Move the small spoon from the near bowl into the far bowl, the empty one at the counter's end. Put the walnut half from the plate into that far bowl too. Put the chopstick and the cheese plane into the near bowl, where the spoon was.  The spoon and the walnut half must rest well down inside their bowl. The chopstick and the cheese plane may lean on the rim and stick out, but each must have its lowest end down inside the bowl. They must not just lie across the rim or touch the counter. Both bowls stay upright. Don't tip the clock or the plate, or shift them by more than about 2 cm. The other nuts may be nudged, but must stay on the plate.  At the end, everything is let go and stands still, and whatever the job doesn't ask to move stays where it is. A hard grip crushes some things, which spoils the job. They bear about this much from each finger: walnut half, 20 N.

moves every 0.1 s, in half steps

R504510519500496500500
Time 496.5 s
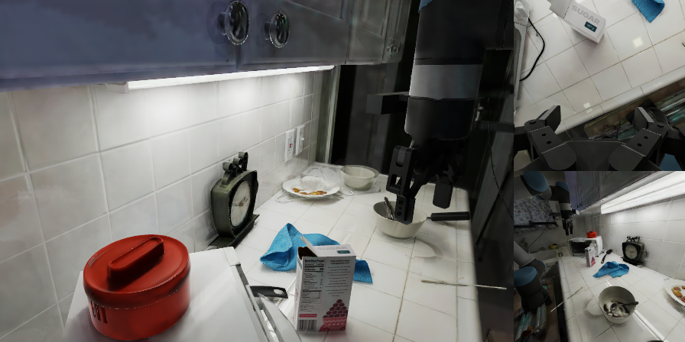C520 R559552350503600495584500554085

R510522537500492500500
R521546579499484502500
R532568615497478501500
R543590653497472501500
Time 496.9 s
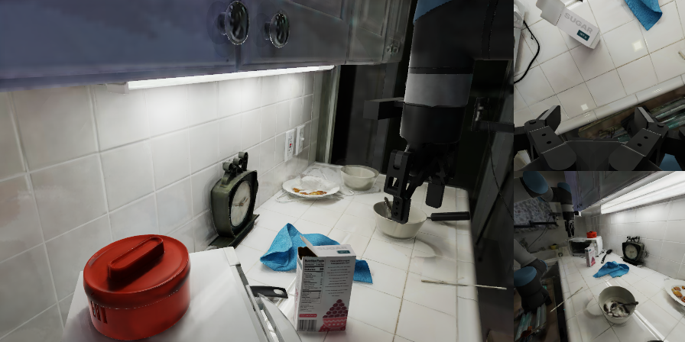C520 R561556358502600495581501559085

R550606679497466501500
R556616696497462501500
R557622705497460501500
R555622712497460501500
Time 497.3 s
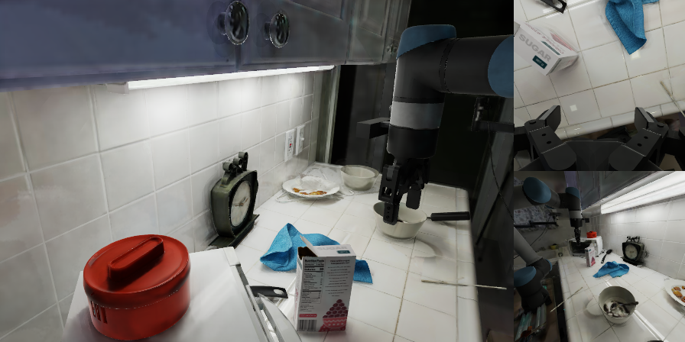C520 R566567378503600495572502569085

R552620717497458501500
R541612723494458501500
R533604729494456501500
R519594732494456501500
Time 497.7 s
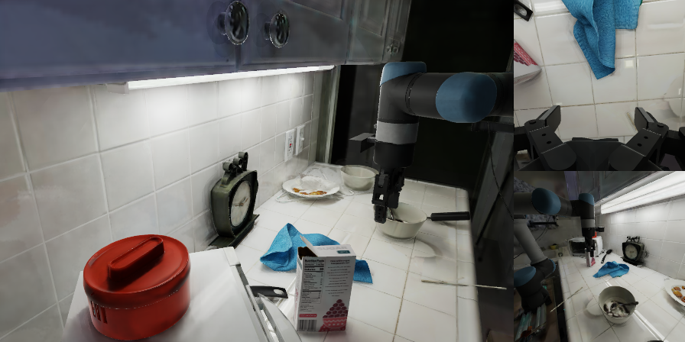C520 R571581408503600494557503582085

R508584737496456502500
R493570742496454502500
R481560743496454502500
R470548746497454501500
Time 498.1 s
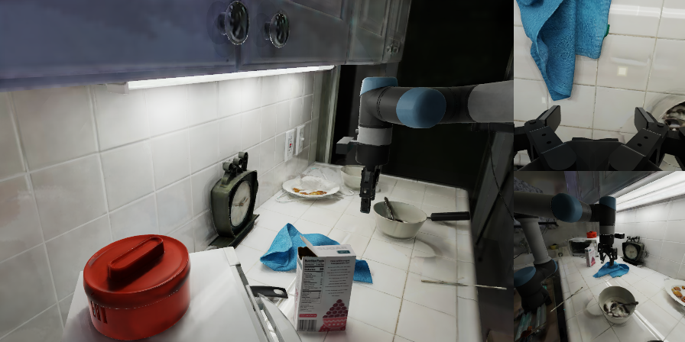C520 R571590436503600493541505591085

R460540747497454501500
R453536747497454501500
R449532745496454502500
R447534744494456501500
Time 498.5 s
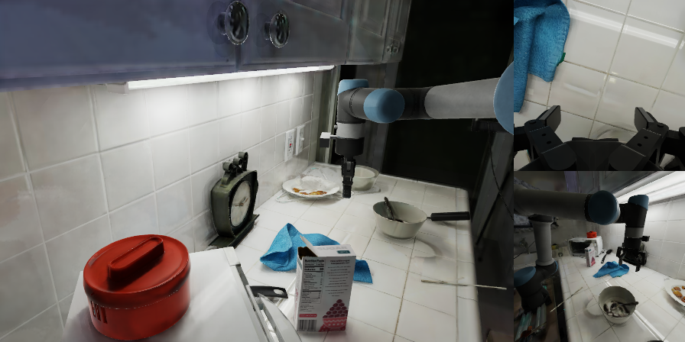C520 R566593462504600494525505597085

R447534744494456501500
R449540733494462501500
R453544724496468500500
R460548695497476501500
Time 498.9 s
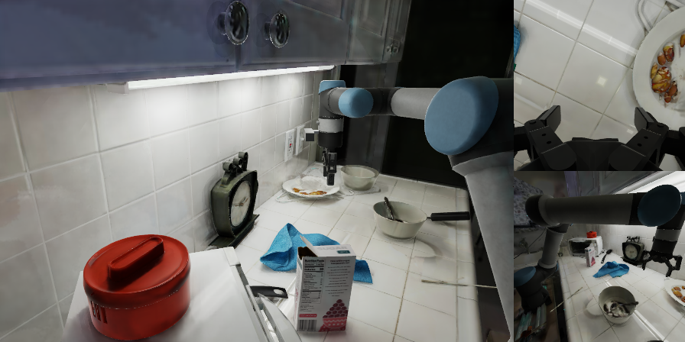C520 R559596495504600493507507600085

R466550670497484501500
R474548635498490499500
R480544606
R488534571
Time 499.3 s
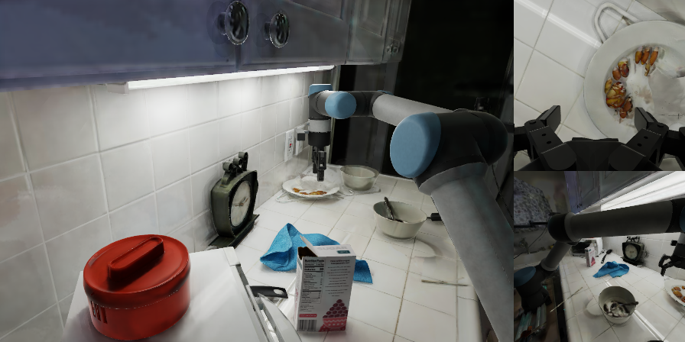C520 R555601513505600493501507600085

R495526542
R499518521
R501512510
R501510503
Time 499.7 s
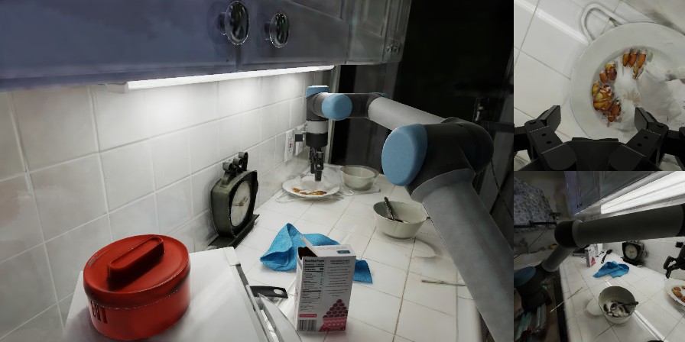C520 R554603517505600493501507600085

R502508501
R503508499
R501506498
R501504498
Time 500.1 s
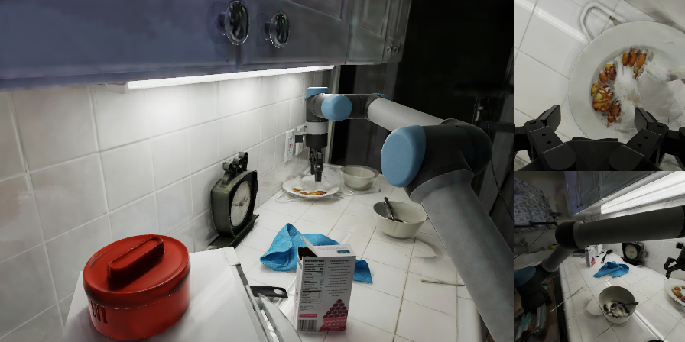C520 R554604517505600492501508600085

hold
hold
hold
hold
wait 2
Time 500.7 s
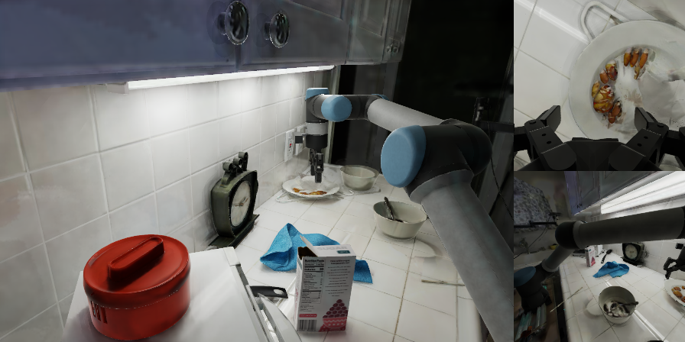C520 R554604517505600492501508600085

hold
R499496502
R499496502
R502508504501488503460
R504522505502476504460
R507538507504466505460
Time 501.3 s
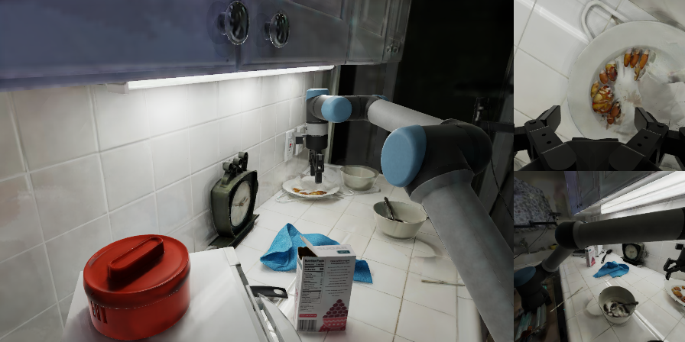C520 R554605517505600492497508600082

R509548508504458505490
R507550507505464503463
R507548504503472502478
R505544503503482502492
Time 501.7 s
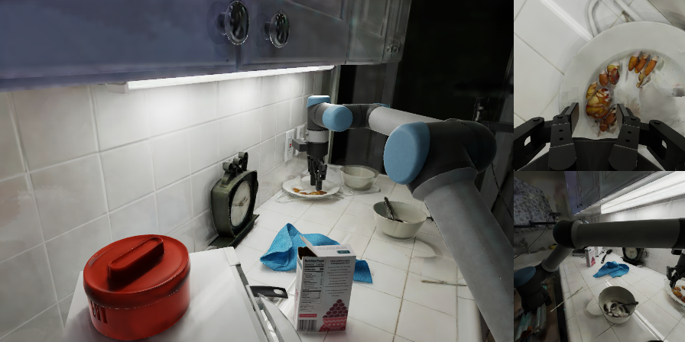C520 R555611518504600495482506598044

R503540502502490501500
R502530501502494501500
R502518501
R501512503
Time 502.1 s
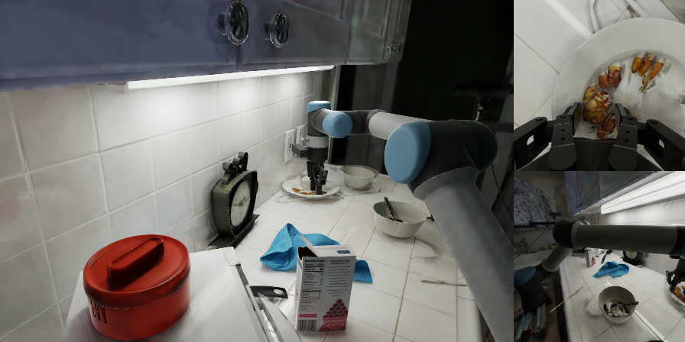C520 R555615518504600496479505598041

R500506504
R500504504
R500504504
R500504504
R500506504
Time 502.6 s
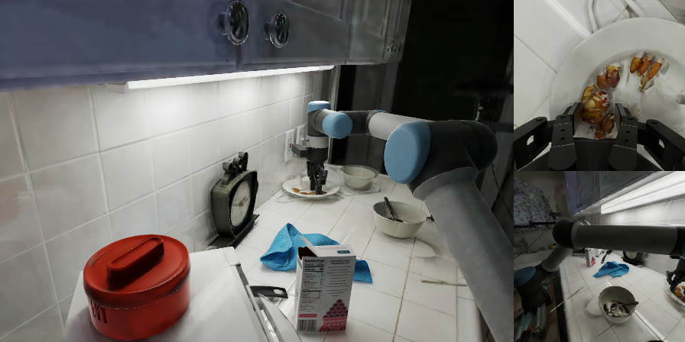C520 R555615519504600496478505598041

R500506504
R500508504502500501500
R501508503
R501506503
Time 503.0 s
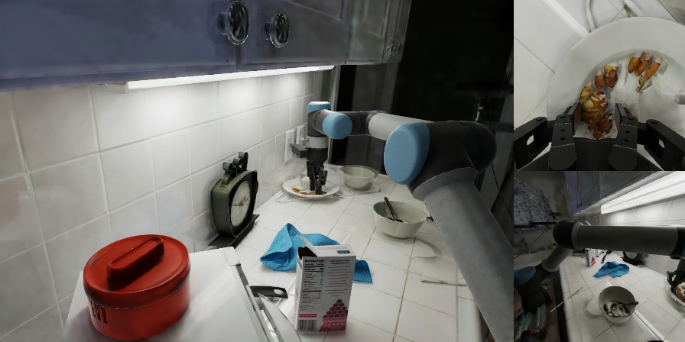C520 R555616519504600497478504598041

R499504502
hold
R499500502
R499500502503500499500
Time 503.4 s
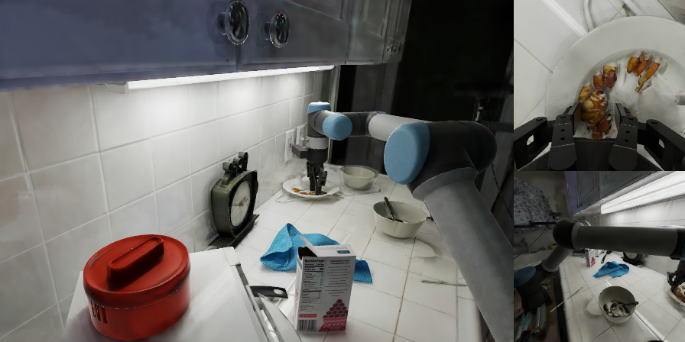C520 R555616520504600497478504598041

hold
hold
R499500502
hold
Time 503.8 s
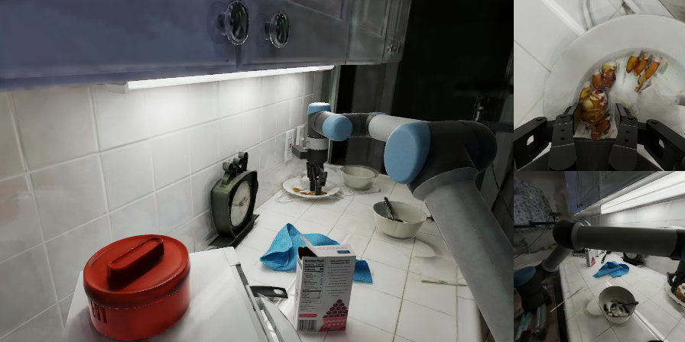C520 R555617520504600498478503598041

R499498502502500501500
hold
hold
R499500502503500502500
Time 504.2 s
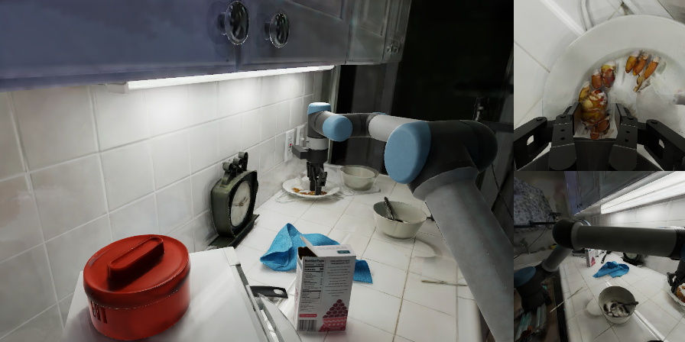C520 R555617520504600499478502598041

hold
R499500502
hold
R499500502
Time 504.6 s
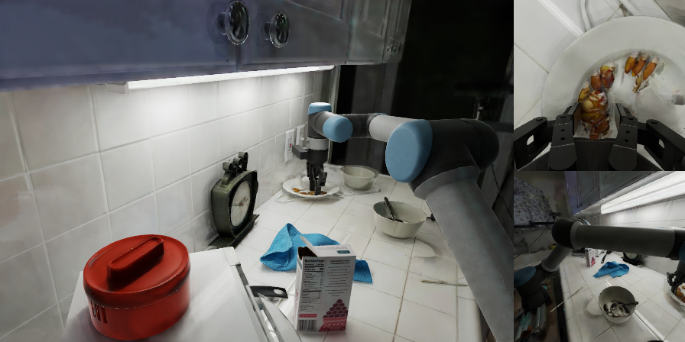C520 R555617520503600500478501598041

R500500504504500500500
R497500508507500500500
R497502512507500500500
R495502516
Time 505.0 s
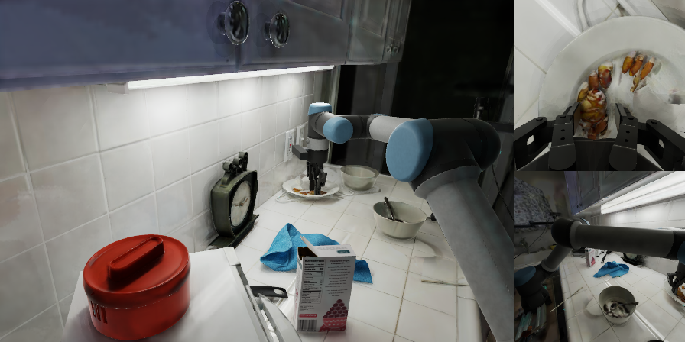C520 R555617521503600502478499598041

R492502521503504499500
R492502523503508499500
R491504525501514498500
R492506523501520498500
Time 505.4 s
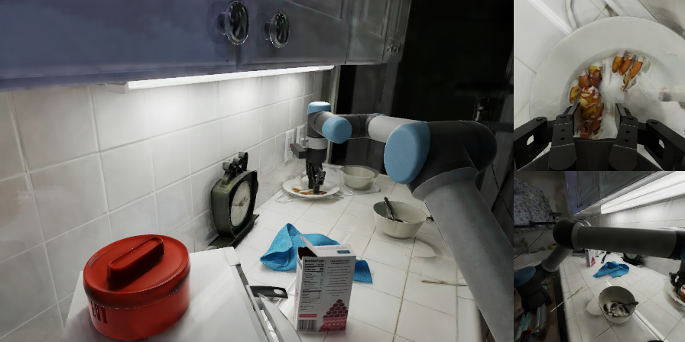C520 R554616524502600504481497598041

R495506518499522497500
R498506511499522497500
R498506499495530497500
R495506490490540496500
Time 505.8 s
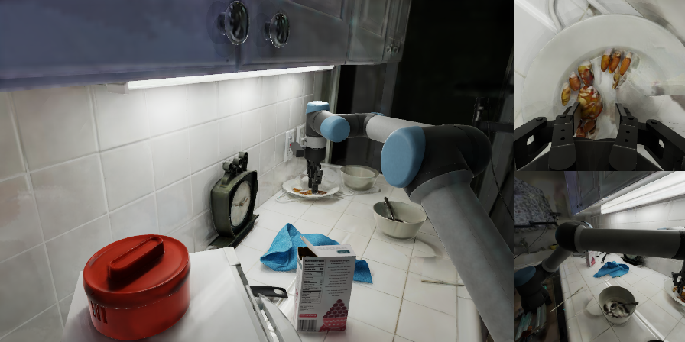C520 R554616525503600503491497600041

R497506486490538496500
R497508486492532497500
R499508490495522497500
R500508493497512498500
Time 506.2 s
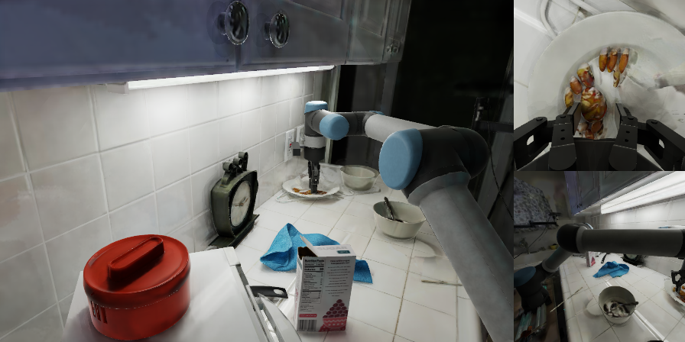C520 R554616524504600500504500600041

R499508494497506498500
R498508496
R498506499
R498506499
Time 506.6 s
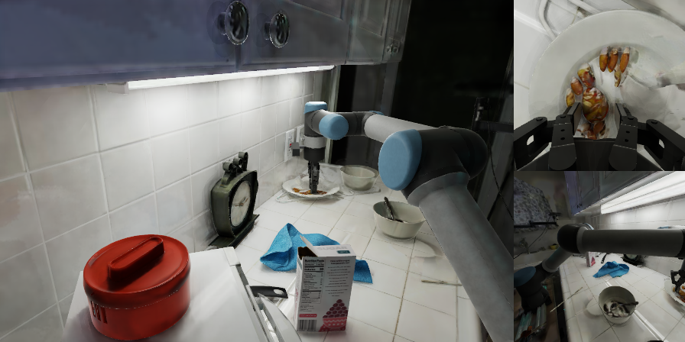C520 R554616524505600499507501600041

R498504499
hold
hold
hold
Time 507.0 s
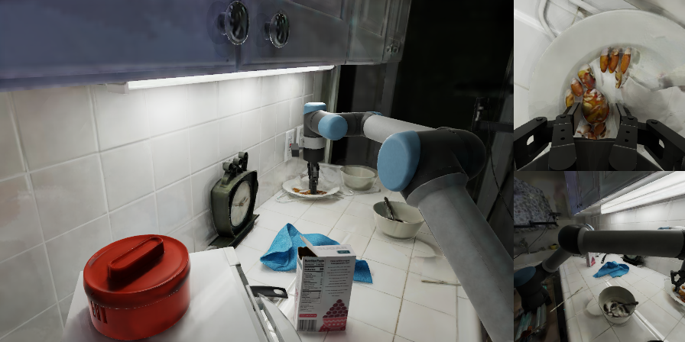C520 R554617523505600498507501600041

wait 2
R502494501
R502490501
R497490501502488501500
R496488500501476503500
R496492500501474503500
R496496500501474503500
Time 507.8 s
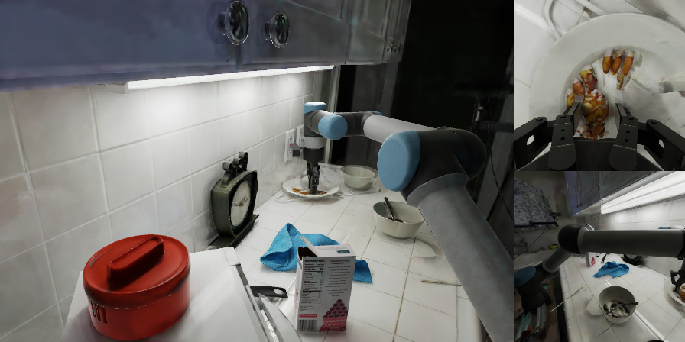C520 R553617523505600499500501600041

R496500500501482503500
R497502501500490500500
hold
hold
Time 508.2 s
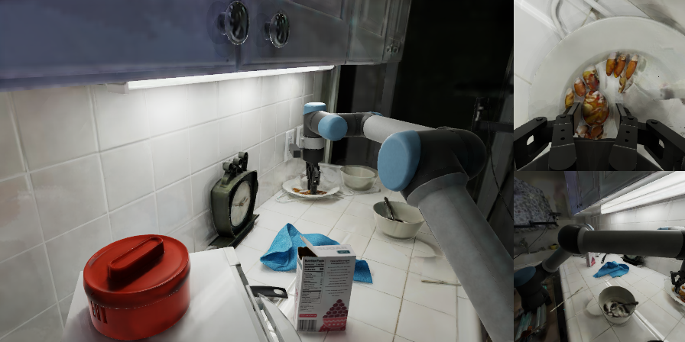C520 R553617523505600499494502600041

hold
hold
hold
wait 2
R500500500499500502485
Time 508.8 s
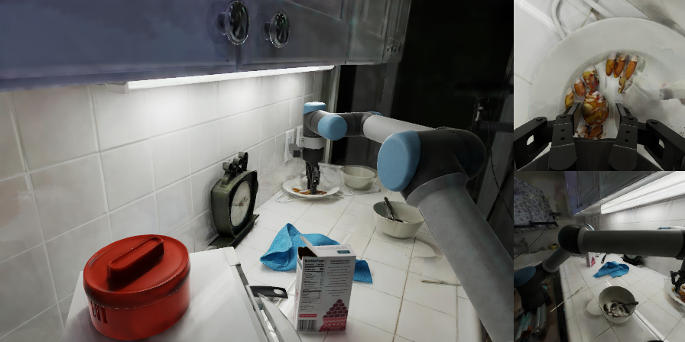C520 R553617523505600499494501600041

R500500500499500502485
R500500500500500500485
hold
R502500501500500500491
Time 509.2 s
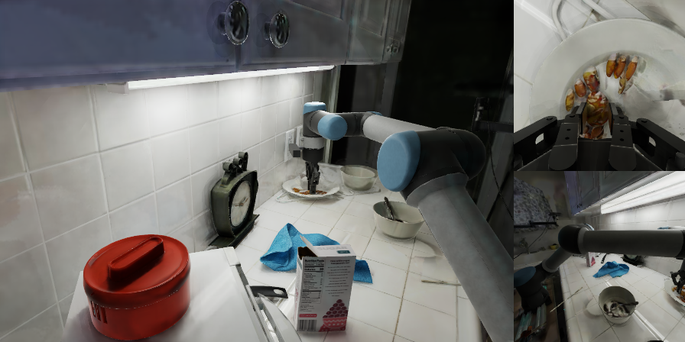C520 R553617523505600499494502600026

hold
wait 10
R500480500
R500458500
R508422503503506502500
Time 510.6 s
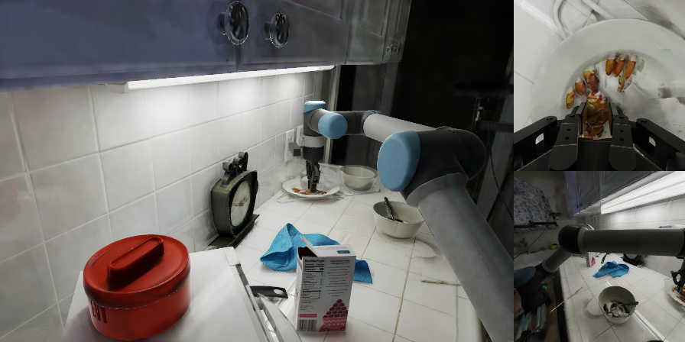C520 R553615523505600499494502600026

R517392503505512503500
R544394509509536508500
R569400515515556514500
R600420521520582520500
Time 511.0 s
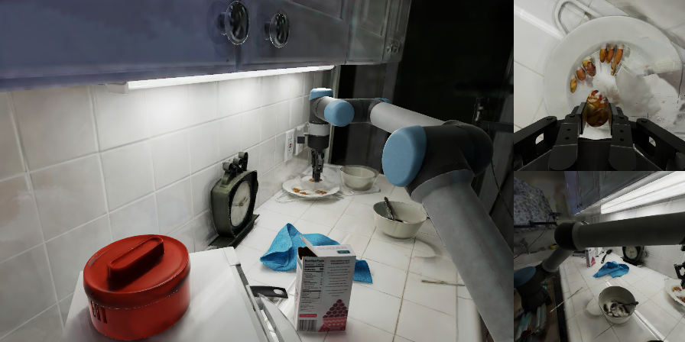C520 R557604525502600501506499600026

R625438527524602525500
R642452531530616528500
R654460534530624531500
R659462532532630532500
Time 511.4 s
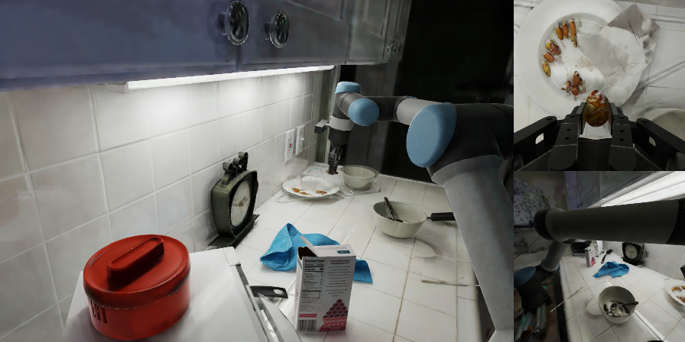C520 R573599529494599513550492586026

R664464533532632532500
R659466532532630532500
R658466531530626531500
R643468529530614528500
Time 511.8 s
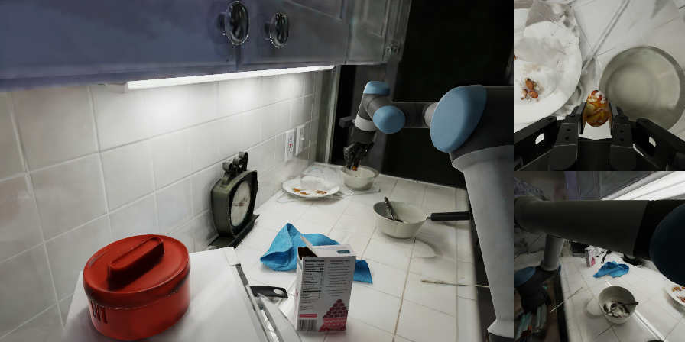C520 R592596533493596529588492547026

R630470526526604526500
R608474521522584521500
R587478515518570516500
R560482510512548510500
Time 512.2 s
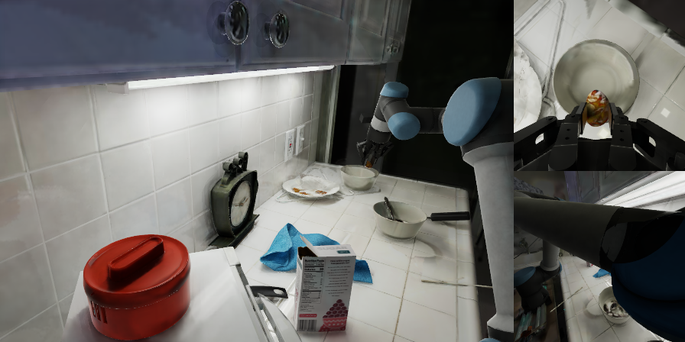C520 R606593536498592539599498511026

R537486505507530507500
R521488501505516503500
R510490499503508502500
R506490499
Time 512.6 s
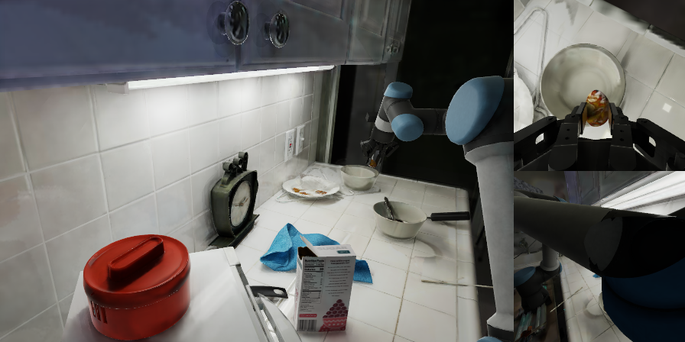C520 R609593536499591541600500501026

R503492499
R501492498
R500494500
hold
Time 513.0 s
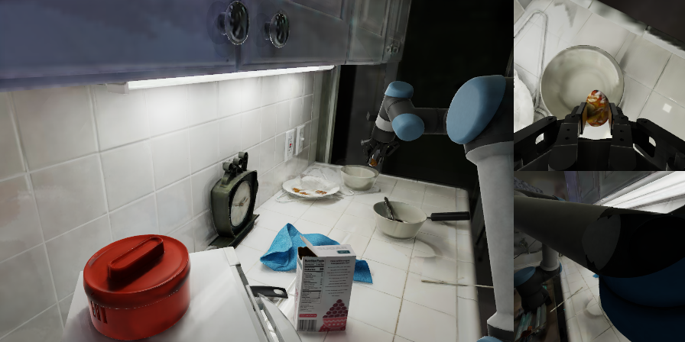C520 R610592536500591542600500501026

hold
hold
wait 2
R486512515491498499500
R473522528484494499500
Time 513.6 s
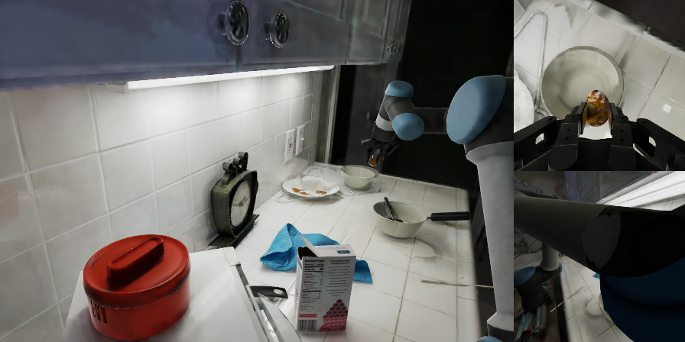C520 R609591537500591542600500501026

R452552553472492499500
R437578574462488500500
R442606577465490499500
R452626572472492499500
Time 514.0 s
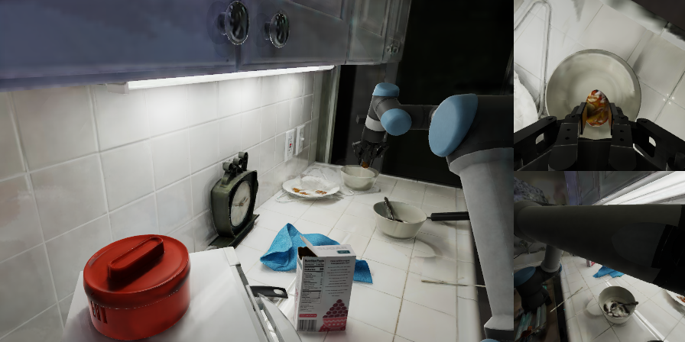C520 R604599544499595530600500504026

R467624555482494498500
R478618543488496500500
R486598529494498498500
R492582521
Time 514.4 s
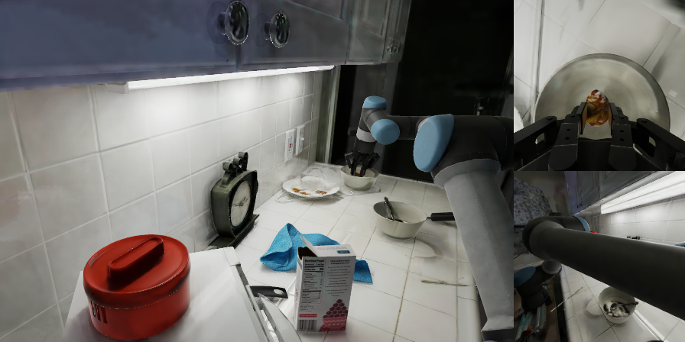C520 R601612550499597525600500506026

R494558513
R495540508
R495526504
R496516502
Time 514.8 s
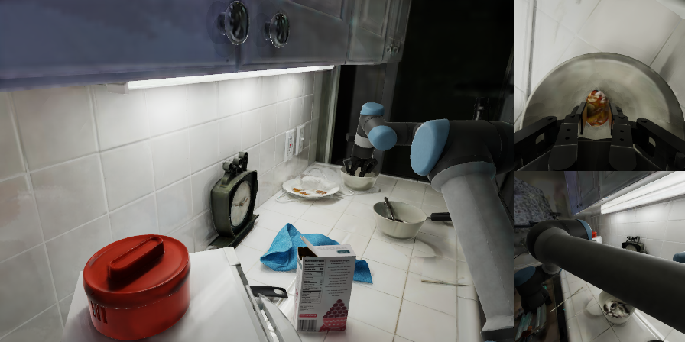C520 R601616551499597524600500506026

R496512502
R497510501
R497508501
R497506501
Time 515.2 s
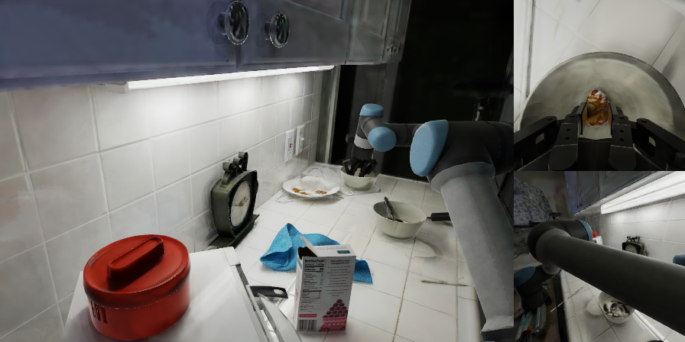C520 R601618551499597524600500506026

hold
hold
hold
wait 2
R500498500500500500508
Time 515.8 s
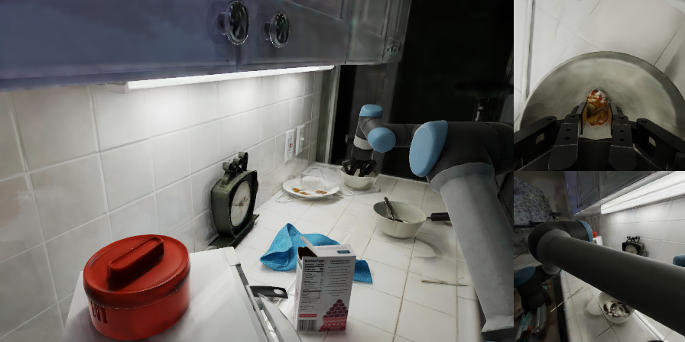C520 R600618551499597524600500506026

R500498500500500500508
R500498500500500500508
R501498498500500500508
R501498498500500500505
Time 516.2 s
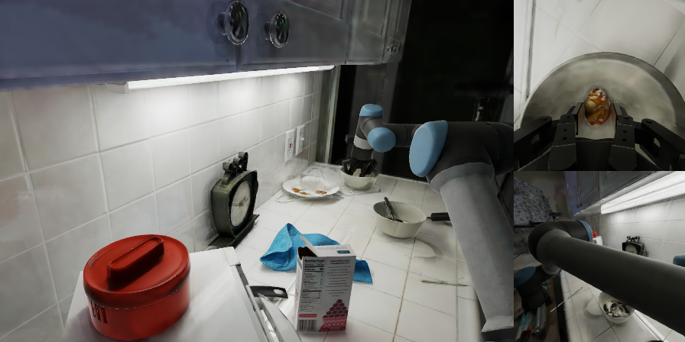C520 R600618552499597524600500506034

hold
hold
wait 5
R500480496
R501460491
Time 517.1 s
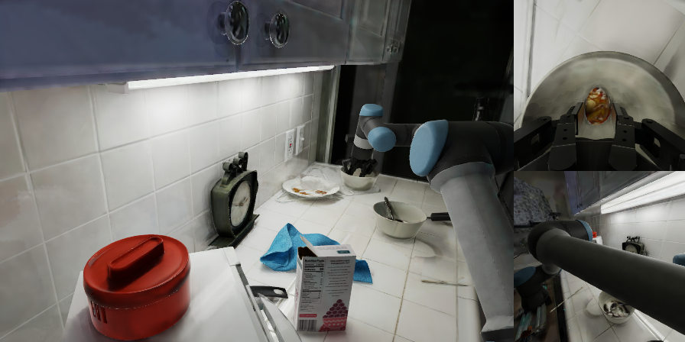C520 R600617551499597524600500506034

R502420482
R501384472
R503362450
R506352430502502501500
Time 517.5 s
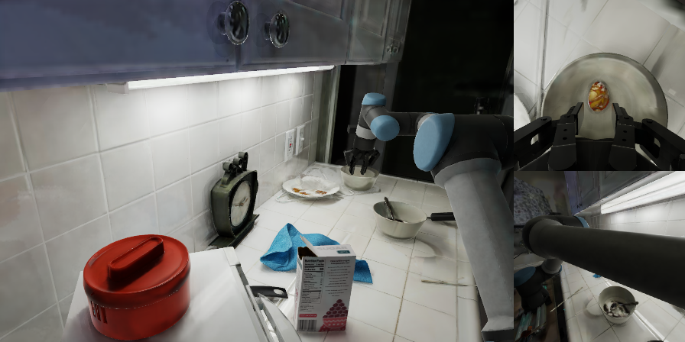C520 R600605548499597524600500506034

R509378389504506500500
R511408351506508502500
R512444316509512501500
R514468291510514499500
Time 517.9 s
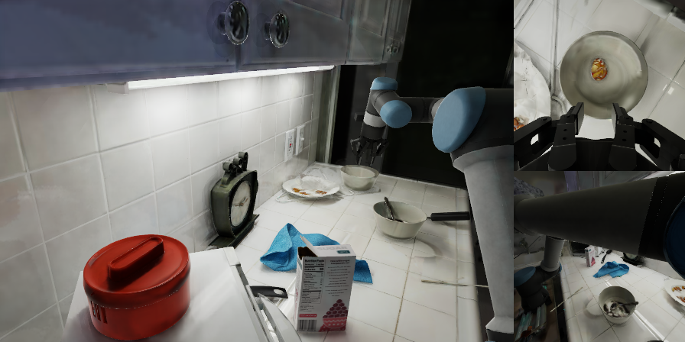C520 R601593532499596526600500503034

R516484276510516499500
R516494269510516499500
R517498264512516500500
R515500263512516500500
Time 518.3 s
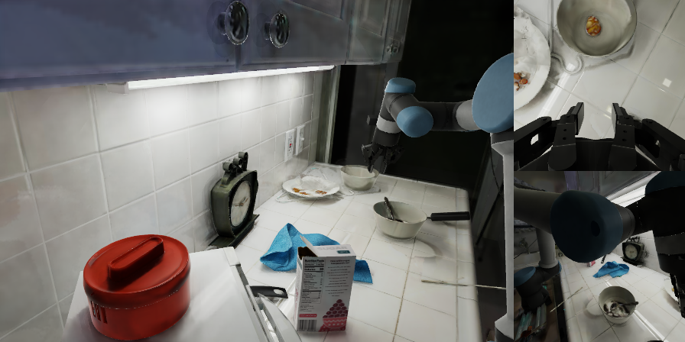C520 R603591505501595530600499497034

R514502272512516500500
R513502281510514499500
R512502306510514499500
R509502328507512500500
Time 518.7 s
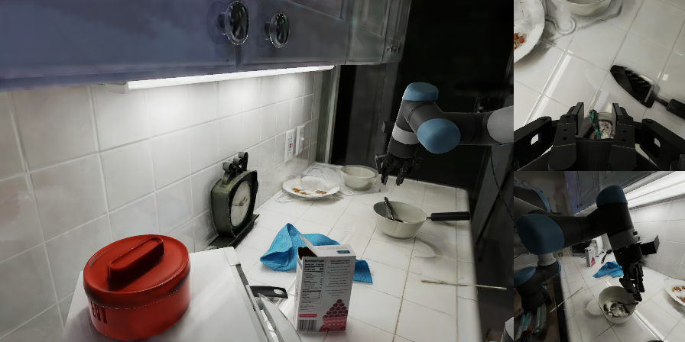C520 R605590479504594534600500491034

R508502361507510500500
R505502387504508500500
R503502424504504500500
R501502453
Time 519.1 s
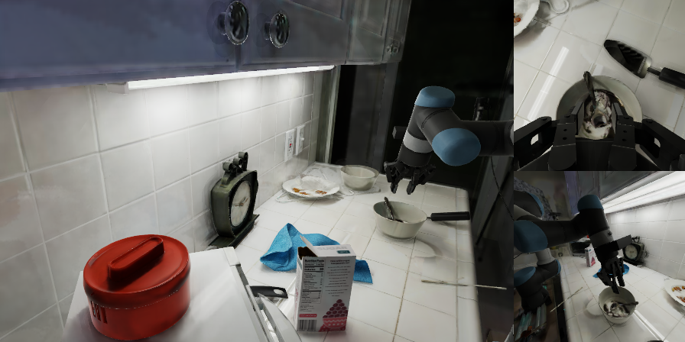C520 R606590464505593537599500487034

R501502477
R500502488
R500502496
hold
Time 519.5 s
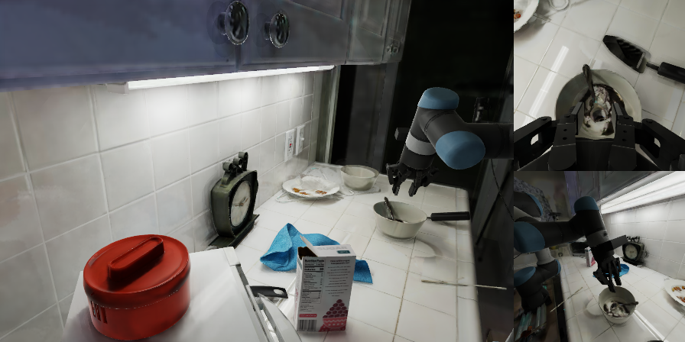C520 R606591462505593537599500487034

hold
hold
hold
R497514508498490499490
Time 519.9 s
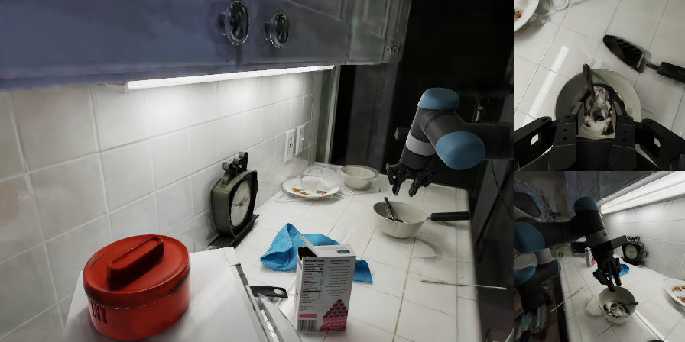C520 R606591462505593537599500487034

R498526515498480499490
R496548526497464501490
R493568533497450501490
R494578536497450501494
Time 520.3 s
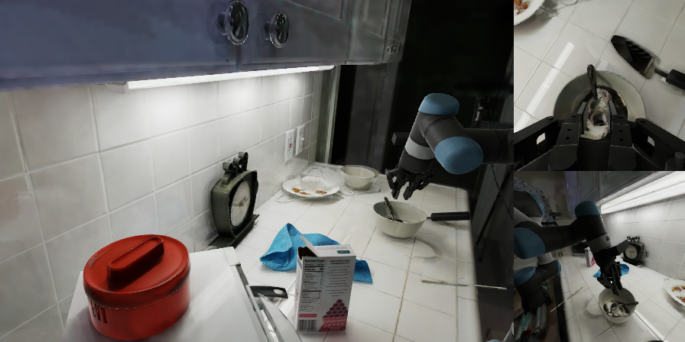C520 R605595464500593537600500500024

R493584538497452501500
R493582533498464499500
R494580532498474499500
R496570526498484499500
